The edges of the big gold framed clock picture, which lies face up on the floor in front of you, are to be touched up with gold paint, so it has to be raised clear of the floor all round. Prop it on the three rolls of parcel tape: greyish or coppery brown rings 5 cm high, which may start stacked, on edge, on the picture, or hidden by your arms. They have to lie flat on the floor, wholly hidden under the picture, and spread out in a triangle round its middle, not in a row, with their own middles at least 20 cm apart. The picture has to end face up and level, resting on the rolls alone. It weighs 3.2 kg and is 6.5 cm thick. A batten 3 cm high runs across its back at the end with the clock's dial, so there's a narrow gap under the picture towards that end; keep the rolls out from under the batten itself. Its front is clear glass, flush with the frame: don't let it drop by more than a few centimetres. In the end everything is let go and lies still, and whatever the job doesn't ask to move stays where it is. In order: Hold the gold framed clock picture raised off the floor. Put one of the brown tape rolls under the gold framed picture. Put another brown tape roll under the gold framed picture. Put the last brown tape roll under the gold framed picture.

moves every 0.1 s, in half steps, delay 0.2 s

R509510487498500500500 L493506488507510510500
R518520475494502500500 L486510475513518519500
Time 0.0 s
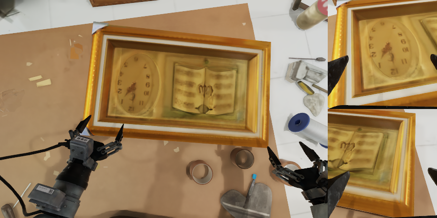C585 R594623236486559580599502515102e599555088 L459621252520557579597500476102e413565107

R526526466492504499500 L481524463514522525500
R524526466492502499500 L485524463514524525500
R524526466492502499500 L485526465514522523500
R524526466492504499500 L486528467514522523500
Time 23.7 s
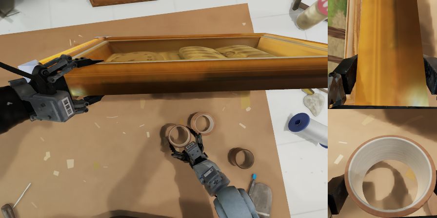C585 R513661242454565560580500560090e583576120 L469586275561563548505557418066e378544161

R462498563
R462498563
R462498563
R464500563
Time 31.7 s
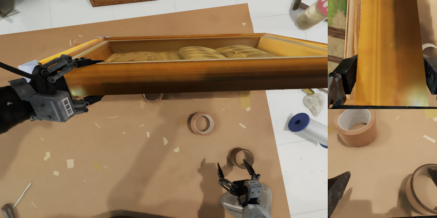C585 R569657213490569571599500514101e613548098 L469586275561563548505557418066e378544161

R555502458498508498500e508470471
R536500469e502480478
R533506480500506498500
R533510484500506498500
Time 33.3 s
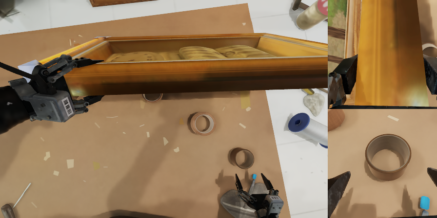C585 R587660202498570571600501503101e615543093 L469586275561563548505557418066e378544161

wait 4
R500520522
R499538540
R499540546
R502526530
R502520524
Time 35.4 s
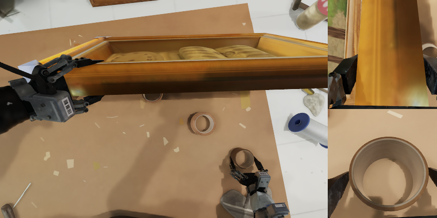C585 R587674216498570571600500503101e607556101 L469586275561563548505557418066e378544161

R496500502
R496500502
R496500502
hold
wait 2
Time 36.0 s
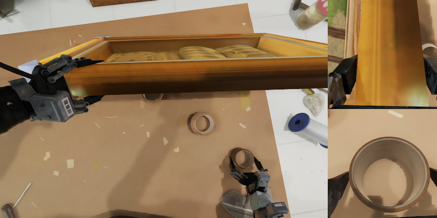C585 R587674216498570571600500503101e607556101 L469586275561563548505557418066e378544161

hold
R500500500500502500460
R500500500500502500460
R500500500500500500460
R500500500500500500460
R502498500500500500460
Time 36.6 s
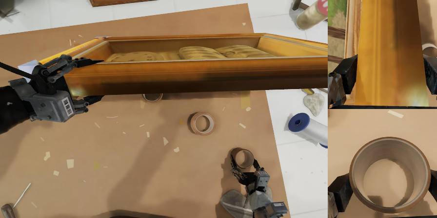C585 R587674216498570571600500502082e607556101 L469586275561563548505557418066e378544161

R502498500500500500460
R495460518
R489422537
R480430562
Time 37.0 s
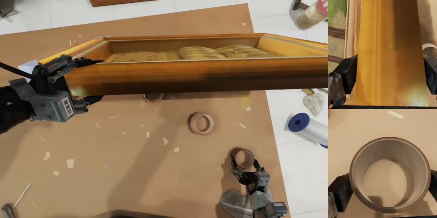C585 R587673216498571570600500502082e608556102 L469586275561563548505557418066e378544161

R475462570502498500490
R475480572
R484484551
R484490551502498502490
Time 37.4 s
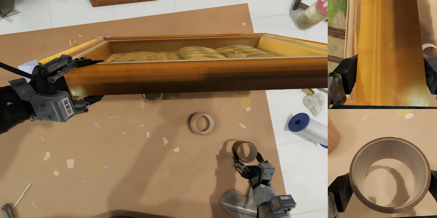C585 R582662230498570571600500503082e609557106 L469586275561563548505557418066e378544161

R480498560
R479494576
R486496551
R487498549502498500490
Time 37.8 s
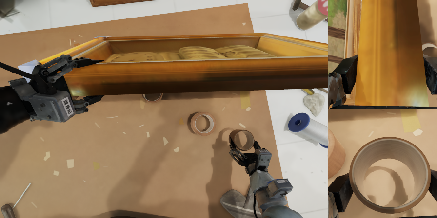C585 R579662240497570571600501504082e606561112 L470586275561563548505557418066e378544161

R482502557
R479498574
R486496551500498500490
R487498549
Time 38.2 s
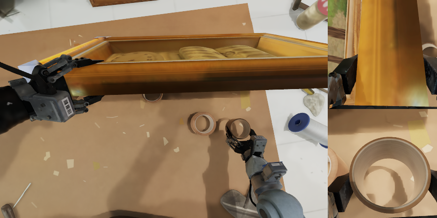C585 R575662252496570571600501505082e603566120 L470586275561563548505557418066e378544161

R484502559e471524544
R477498574e464526555
R490496551
R492498551500498498490
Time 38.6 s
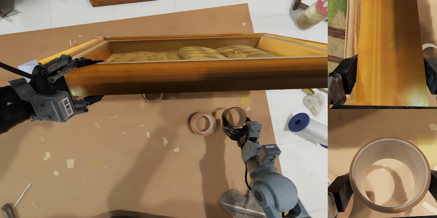C585 R571662263495570571600501506082e598570129 L470586275561563548505557418066e378544161

R482502559
R475496574
R487498549
R489502547
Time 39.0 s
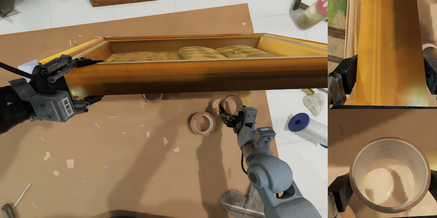C585 R568661274495570571600500507082e594572139 L470586275561563548505557418066e378544161

R486506559500498500490
R475500574
R489500549
R489508547
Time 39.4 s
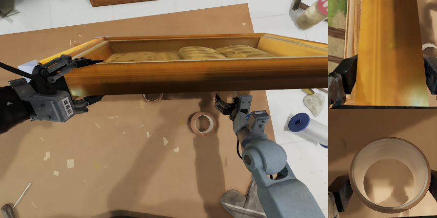C585 R565661286494570571600501508082e589573149 L470586275561563548505557418066e378544161

R488518557
R481514572500498500490
R491510549
R500520534
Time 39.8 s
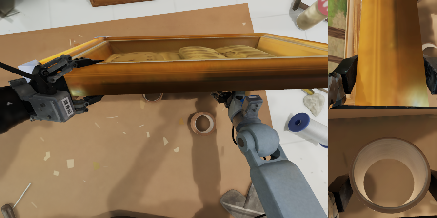C585 R561664297493570571600501508082e583573160 L470586275561563548505557418066e378544161

R498532528
R494530527
R500524522
R503520518
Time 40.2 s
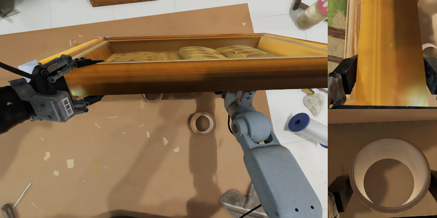C585 R559668303493570571600501509082e577571170 L470586275561563548505557418066e378544161

R501516516
R501514514500498498490
R501512512
R502508506
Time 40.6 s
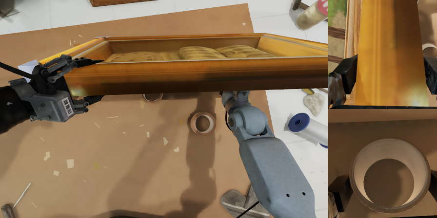C585 R559671307493570571600501509082e573569176 L470586275561563548505557418066e378544161

R500508502
R500512500e497490516
R500512500e497490518
R504506502
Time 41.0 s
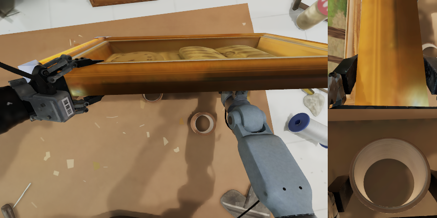C585 R559673307493570571600501509082e571567180 L470586275561563548505557418066e378544161

R502502502
hold
hold
hold
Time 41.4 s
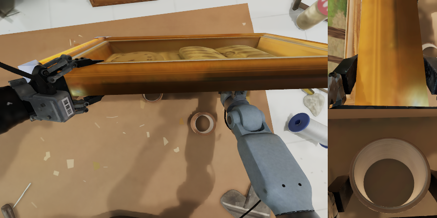C585 R560674308493570571600500509082e571566181 L470586275561563548505557418066e378544161

R498502498500500500521
R498500498500500500521
R500500500500500500519
R500502500500500500507
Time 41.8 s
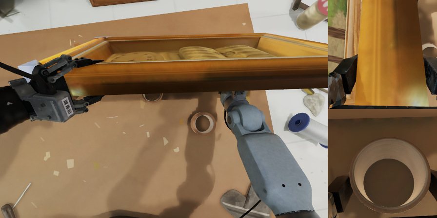C585 R559674308493570571600500509095e571566181 L470586275561563548505557418066e378544161

hold
hold
R498496502
R501472484
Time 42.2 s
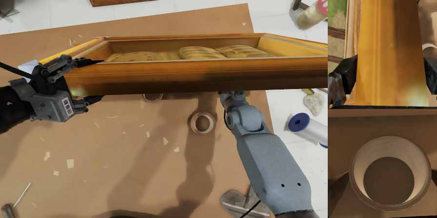C585 R559674307493570571600500509101e573567179 L470586275561563548505557418066e378544161

R506450466500500502500
R503440456
R488458477
R488462471499502508500
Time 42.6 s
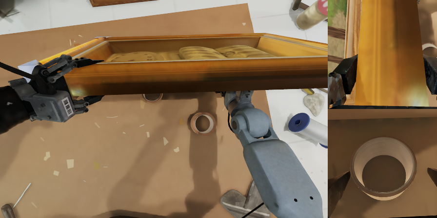C585 R562667302494571570600500509101e580569171 L470586275561563548505557418066e378544161

R503460452495504510500
R514454443497504510500
R504470466499502508500
R501476462500504506500
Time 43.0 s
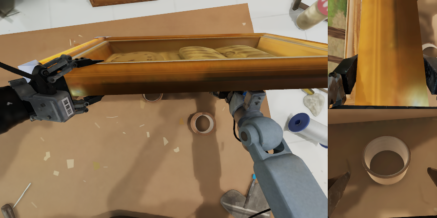C585 R562659293491572569600506506101e588571160 L470586275561563548505557418066e378544161

R510474445498506506500
R517476431497504508500e543492433
R509482459e533490462
R511484457500502502500 L499504492502500500490
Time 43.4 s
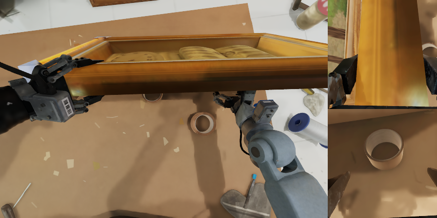C585 R564654284489572568599512503101e594571149 L470586275561563548505557418066e378544160

R510482441500504502500 L501510482506500500490
R519482428498506502500 L500514478508500501490
R509486455 L501508486
R509486457 L502514478506500500490
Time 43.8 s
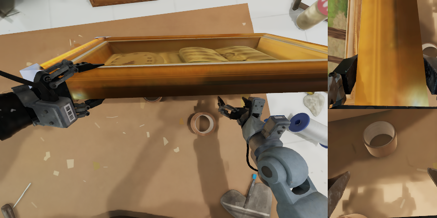C585 R567651273490572568599513500101e600569139 L470588272561562550504560420066e377543157

R514484443500502500500e535476451 L503524464512500499490
R523484428500504498500e540470443 L503530456514500501490
R507490453 L502518472508498499490
R505490454 L504520470508500499490
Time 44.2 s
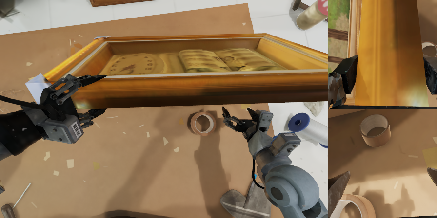C585 R570648263492572569599513498101e606565130 L470592266561558554504566425066e375542150

R516482443502502498500 L503530460512500501490
R523484428 L503538452514500501490
R507490453 L504524468508500499490
R511488455502498496500 L504526468508500499490
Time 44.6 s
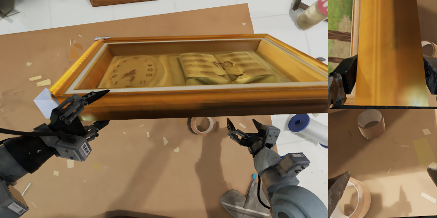C585 R573645251493572569599512498101e611559120 L470598259560554559504572431066e375541141

R516482443502498494500 L503536462514500501490
R519484426499496492500 L507544453516500501490
R509488455 L506528470508500499490
R511490455502496496500 L506526471506500498490
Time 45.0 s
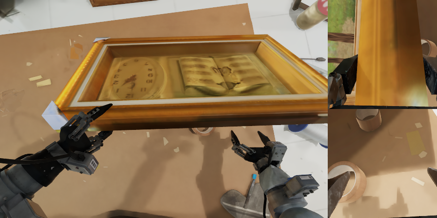C585 R575642241494572570600508499101e615553113 L470604253559549564503578437066e375540135

R516484445504496494500 L506534466510500499490
R519486426501494492500 L505542460512500499490
R509490453500496496500 L504528474506500500490
R511490453500494496500 L503524480504500500490
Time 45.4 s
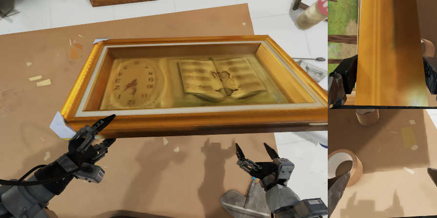C585 R578639230495571571600504503101e621543106 L471610247560544567503583444066e377542130

R516484443502490494500 L504530478506500500490
R519486426501488492500 L504534474508500499490
R509492453500492496500 L503524480
R501500480 L501524480504498500490
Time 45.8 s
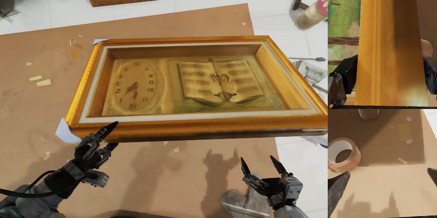C585 R581636220494570572600500508101e626535103 L471614244560540569502586448066e378543127

Re495502492 L502532476508498499490
Re495504492 L502540472512498499490
L502544472514498501490
L500552470516498501490
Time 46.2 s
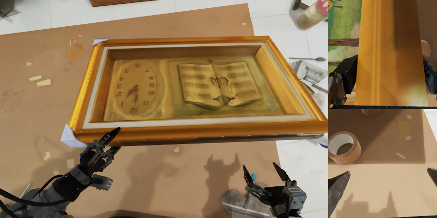C585 R582636218493570571600500509101e627530102 L472619240560536572502589454066e381546124

L500560466518500503490
L500568466516502505490
L499572464515502507490
L500578466513502511490
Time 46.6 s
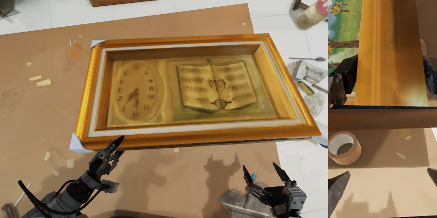C585 R582636218493570571600500510101e627530102 L472629234560526576501594466066e387552121

L499586464511502511490
L498564472503502510490
L498562472503502510490
L498562474507502510460
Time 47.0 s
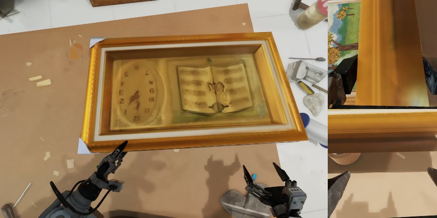C585 R582636218493570571600500510101e627530101 L473640231559520578497597477068e395559121

L500566472505502510460
L498552476501502508460
L498544478501502508490
L499544480501502508490
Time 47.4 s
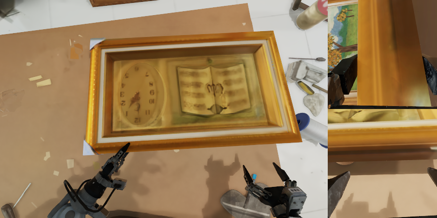C585 R582636218493570571600500510101e627530101 L473646229558518579495598482069e398562122

L498546478501502508490
L498542478499502508490
L499540480499502508490
L499538480499502508490
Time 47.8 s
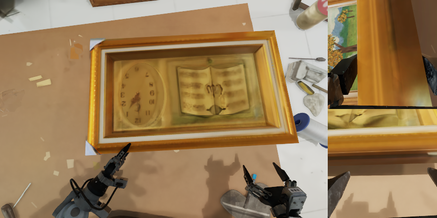C585 R582636218493570571600500510101e627530101 L473650229558516580493599485070e401565124

L499540480498500506490
L499538480498500506490
L497534482496500506490
L495528482496500504490
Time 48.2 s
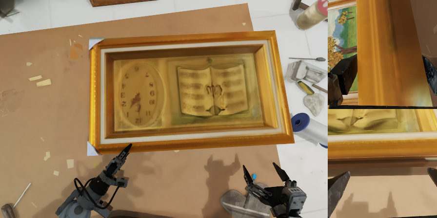C585 R582636218493570571600500510101e627530101 L473653228558515580492599487071e403566125

L495524482496500504490
L495524484494500504490
L495522484494500504490
L495522484496500504490
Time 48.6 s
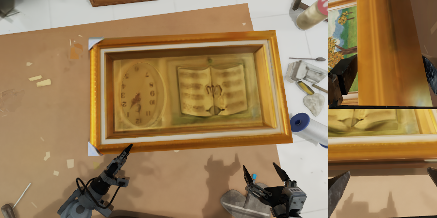C585 R582636218493570571600500510101e627530101 L473653228558515580492599488071e404567125

L495518486
L495516486
L497514488
L497514488
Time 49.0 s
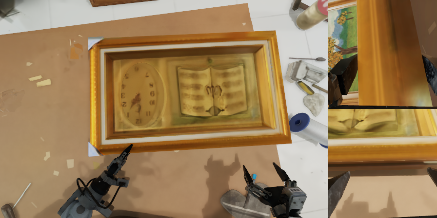C585 R582636218493570571600500510101e627530101 L473654227558515580491599487072e404567125

L495514488496502502531
L495514488496502502531
L497510490498500502526
L506500496500500500509
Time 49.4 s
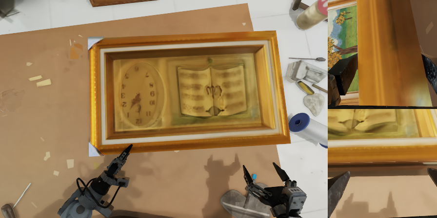C585 R582636218493570571600500510101e627530101 L472656226558518580490598486092e404567125

L508498497
L504498500
hold
hold
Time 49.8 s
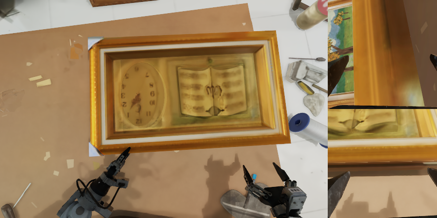C585 R582636218493570571600500510101e627530101 L472656226558518580490598486101e403567124

L484500475
L466502452
L458510447
L458482451
L456452451
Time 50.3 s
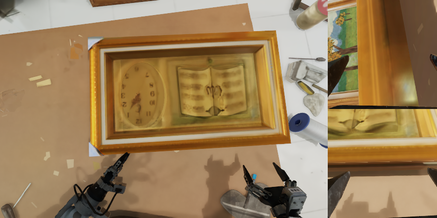C585 R582636218493570571600500510101e627530101 L468656219558517579490599486101e400563121

L461424455
L471412460
L486442479
L498478494
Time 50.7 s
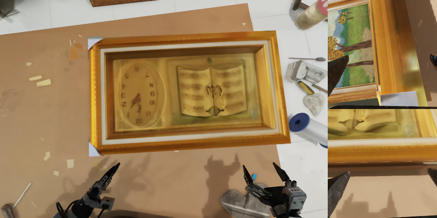C585 R582636218493570571600500510101e627530101 L460643209558518580489598485101e392553115

L498496504
L496500502
L496500502
L496500502
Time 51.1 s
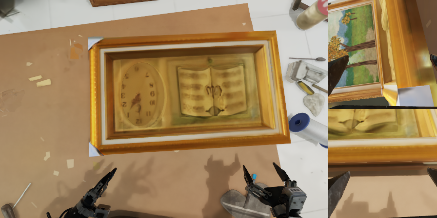C585 R582636218493570571600500510101e627530101 L460641208558518579490598486101e389550114

L496500502
hold
hold
hold
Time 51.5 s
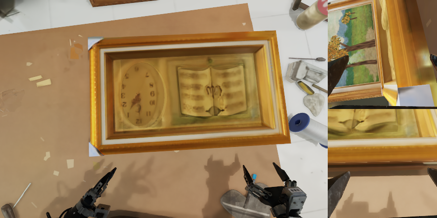C585 R582636218493570571600500510101e627530101 L460641208558518580490598486101e389550114

hold
hold
hold
hold
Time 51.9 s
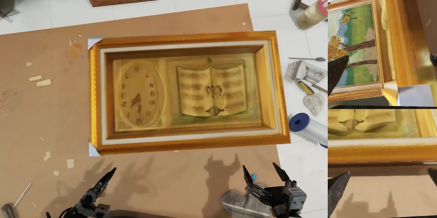C585 R582636218493570571600500510101e627530101 L460641209558518580490598486101e389550114

hold
hold
hold
hold
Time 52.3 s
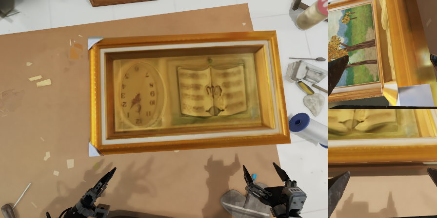C585 R582636218493570571600500510101e627530101 L460641209558518580490598486101e389550114

done
